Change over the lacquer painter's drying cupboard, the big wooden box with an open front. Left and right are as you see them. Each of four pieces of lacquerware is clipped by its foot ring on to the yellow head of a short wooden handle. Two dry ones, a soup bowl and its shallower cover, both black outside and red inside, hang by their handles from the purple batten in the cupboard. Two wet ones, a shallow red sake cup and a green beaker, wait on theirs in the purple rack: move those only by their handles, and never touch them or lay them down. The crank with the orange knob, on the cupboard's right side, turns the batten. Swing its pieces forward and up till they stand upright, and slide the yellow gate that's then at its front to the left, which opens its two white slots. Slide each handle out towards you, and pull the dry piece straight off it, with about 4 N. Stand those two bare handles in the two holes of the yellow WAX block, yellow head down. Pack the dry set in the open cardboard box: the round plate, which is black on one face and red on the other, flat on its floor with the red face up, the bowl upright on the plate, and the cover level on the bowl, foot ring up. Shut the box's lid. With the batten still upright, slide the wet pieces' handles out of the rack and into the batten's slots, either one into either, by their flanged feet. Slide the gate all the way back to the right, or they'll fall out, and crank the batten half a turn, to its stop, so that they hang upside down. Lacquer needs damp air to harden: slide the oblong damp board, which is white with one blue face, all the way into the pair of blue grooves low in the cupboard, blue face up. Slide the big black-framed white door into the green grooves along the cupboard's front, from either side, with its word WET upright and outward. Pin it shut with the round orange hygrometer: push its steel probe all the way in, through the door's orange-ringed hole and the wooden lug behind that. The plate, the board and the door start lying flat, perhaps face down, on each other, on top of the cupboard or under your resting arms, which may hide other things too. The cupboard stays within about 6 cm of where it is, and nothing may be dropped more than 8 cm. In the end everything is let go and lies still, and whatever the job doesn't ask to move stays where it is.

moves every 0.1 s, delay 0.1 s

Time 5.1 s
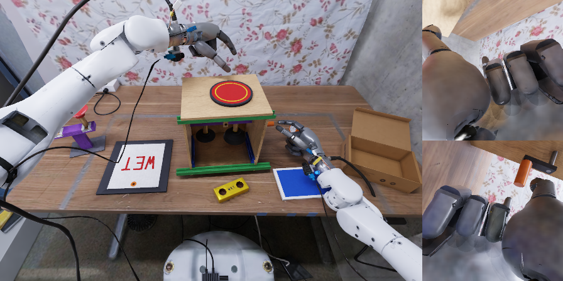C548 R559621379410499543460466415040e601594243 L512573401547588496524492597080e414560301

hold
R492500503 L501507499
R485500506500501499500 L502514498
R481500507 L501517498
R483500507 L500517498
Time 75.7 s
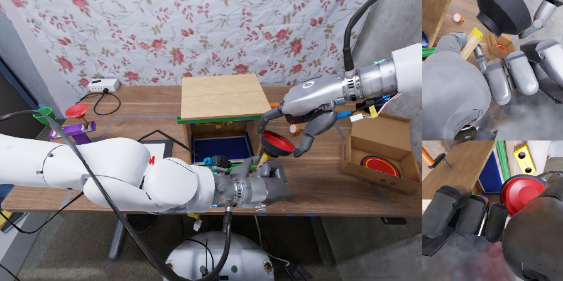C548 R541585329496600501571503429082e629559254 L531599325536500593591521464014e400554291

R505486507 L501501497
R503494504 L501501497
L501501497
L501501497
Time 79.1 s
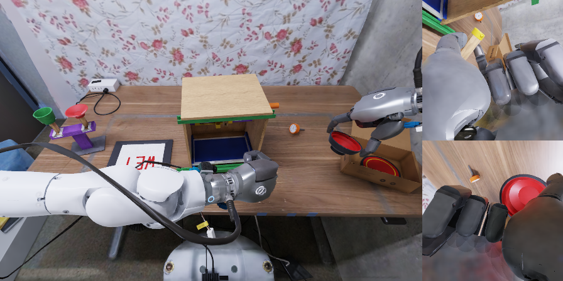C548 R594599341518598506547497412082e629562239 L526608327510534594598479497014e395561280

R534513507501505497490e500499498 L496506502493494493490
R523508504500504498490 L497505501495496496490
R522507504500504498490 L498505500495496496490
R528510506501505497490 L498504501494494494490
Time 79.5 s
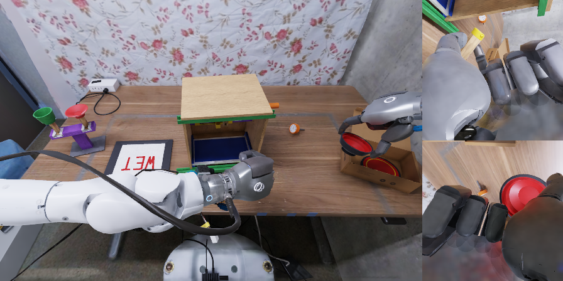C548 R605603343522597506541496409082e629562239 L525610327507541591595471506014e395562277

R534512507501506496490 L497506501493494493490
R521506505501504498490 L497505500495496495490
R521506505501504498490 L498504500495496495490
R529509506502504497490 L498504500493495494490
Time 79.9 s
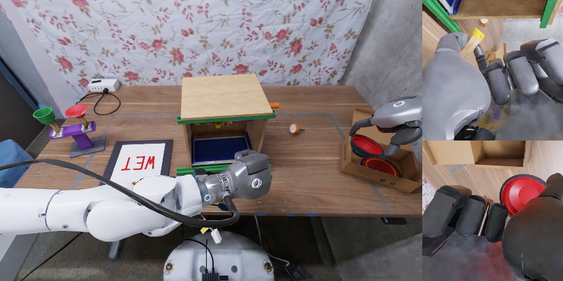C548 R616608345527596505535495406082e628563239 L525611327504548588592463515014e394564275

R534511507502506497490 L498505500492494493490
R522506505501504498490 L499504500495496495490
R521506506501504498490 L499505500495496495490
R528509507501504497490 L499504500494495493490
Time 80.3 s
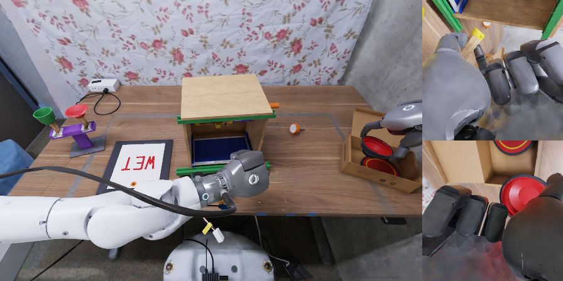C548 R627612347531595505529495404082e628565239 L524613327503555583587458525014e394566273

R533512507501505497490 L499505499493495492490
R521507505501504498490 L499504499495497495490
R520507505501504498490 L499504500495496495490
R528509507501505497490 L499504500494495493490
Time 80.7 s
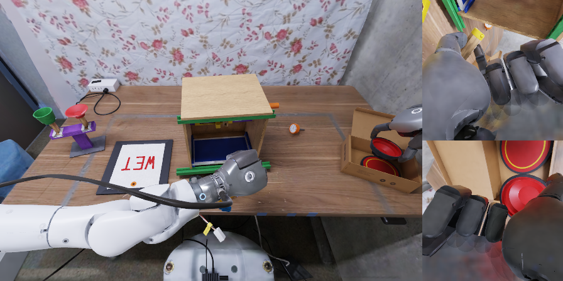C548 R638616349536593504523495403082e627565241 L523614327503562579581452534014e394567271

R533512507501506497490 L499505499493495492490
R520507505501503498490 L499504499495497496490
R519505505501503498490 L499505500493495494490
R525507507501504497490 L499506501490493489490e502510489
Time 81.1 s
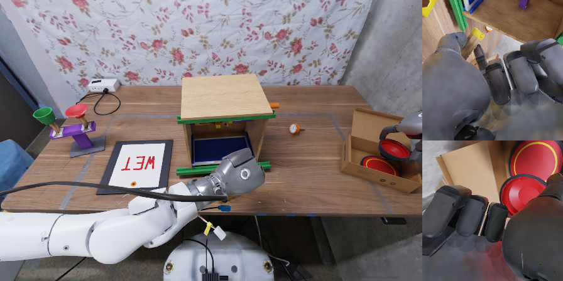C548 R648620351539592503517496402082e627565243 L523616327505568573574449543014e395569268

R518505505501503498490 L499507500489492487490e502511486
R505501503 L498508500488492487490
R500498502 L498508500488493487490
R501498502 L498507501489493487490
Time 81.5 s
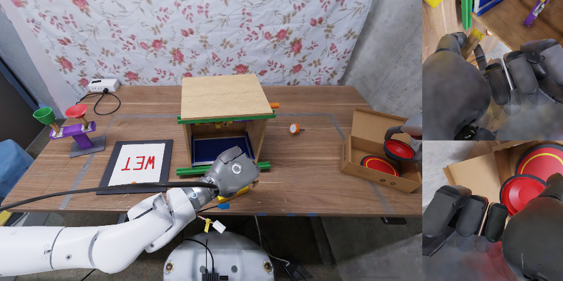C548 R653622352541591502514496401082e627565244 L522618327511578562558445560014e395573264

R501498502 L497507501489493487490
R500498501 L498508501489493487490
L497508502488493488490
L497508502488494487490
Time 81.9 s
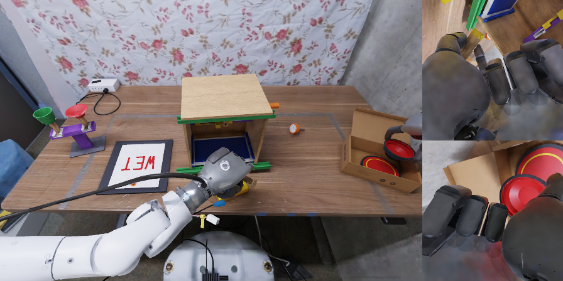C548 R653622353541591502514496401082e627565244 L521622327521584549541447574014e396574261

L496506504489494487490
L495508504489494488490
L495508503488495487490
L495508503488495487490
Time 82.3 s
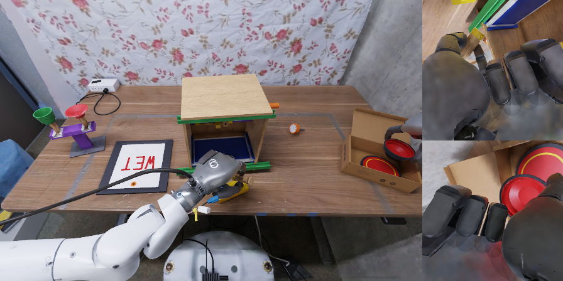C548 R653621353541591502514496401082e627565244 L520624328532587538526453584014e396575260

L494508504488495488490
L494508504488495488490
L492508504488495487490
L492509504488495487490
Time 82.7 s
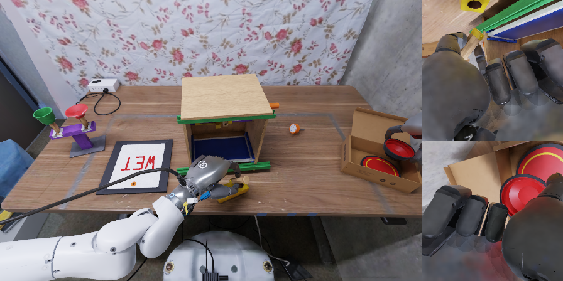C548 R653621353541591502514496401082e627565244 L518628328549584523510468594014e395575257

L491510504488496488490
L491510503488496488490
L493506503493497493490
L494505502495498495490
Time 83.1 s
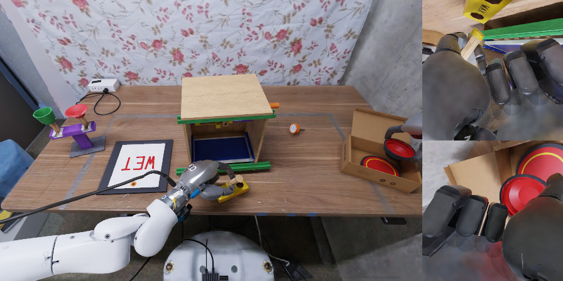C548 R653621353541591502514496401082e627565244 L515632329561578513500484599014e394574256

L495504501494499493490
L493506501493499494490
L494505502495498495490
L495504501495499495490
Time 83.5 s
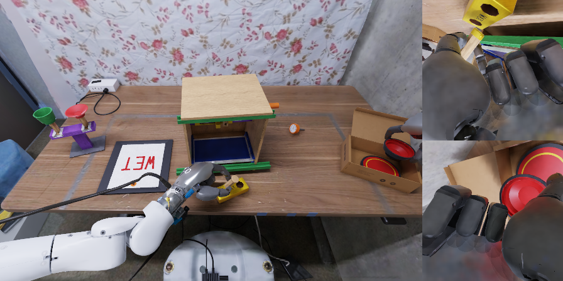C548 R653621353541591502514496401082e627565244 L512634329568573507497493600014e394574255

L495505500494499495490
L496504501495499496490
L498502501498499498490
hold
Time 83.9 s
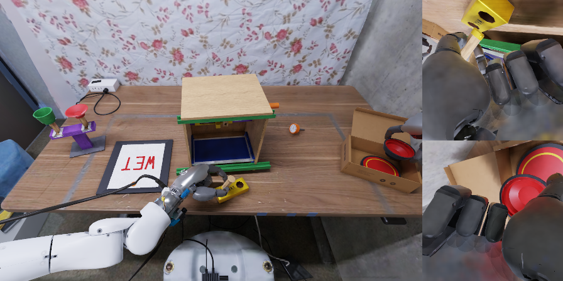C548 R653621353541591502514496401082e627565244 L511636329572569504495500600014e394573255

hold
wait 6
R501515499499502501490 L498507499
R502528498498504502490 L496513499499500499490
R500528497498503502490 L496514499
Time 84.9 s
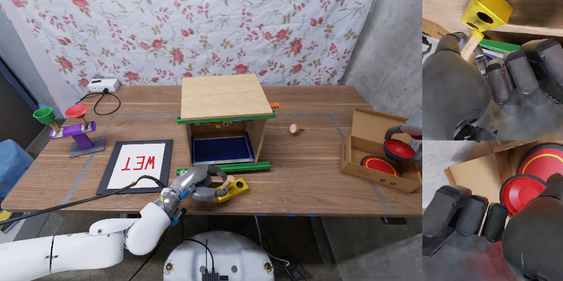C548 R654624353541591501512496401082e627566244 L510637329573569504495500600014e394574255

R498523499 L498509499
R498519501 L500505499
R498520500 L500504499
R499513500 L500503499
